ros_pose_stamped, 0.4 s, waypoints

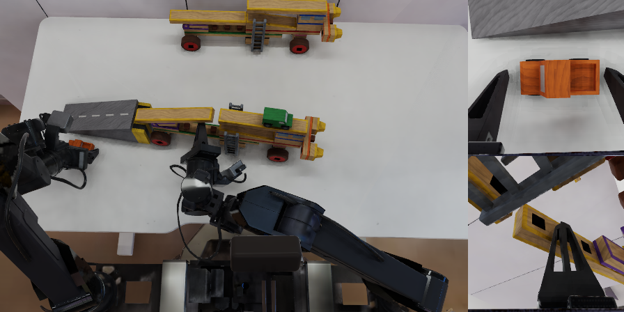R 352 104 120, 100 -1 -1, 0 49 -87, 0. L 330 408 23, 54 -10 -83, -18 -98 0, 86. Camera -1 33 954, 32 0 -95, 0 -100 0
right_pose: {position: {x: 0.3525, y: 0.1041, z: 0.1199}, orientation: {x: -0.356, y: 0.613, z: -0.357, w: 0.608}}
right_gripper: {position: 0.0000}
left_pose: {position: {x: 0.3302, y: 0.4082, z: 0.0229}, orientation: {x: 0.954, y: -0.088, z: 0.287, w: 0.027}}
left_gripper: {position: 0.0855}

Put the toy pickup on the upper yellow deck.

right_pose: {position: {x: 0.3530, y: 0.1043, z: 0.1197}, orientation: {x: -0.356, y: 0.613, z: -0.355, w: 0.609}}
left_pose: {position: {x: 0.3288, y: 0.4082, z: 0.0196}, orientation: {x: 0.955, y: -0.086, z: 0.283, w: 0.028}}
left_gripper: {position: 0.0208}
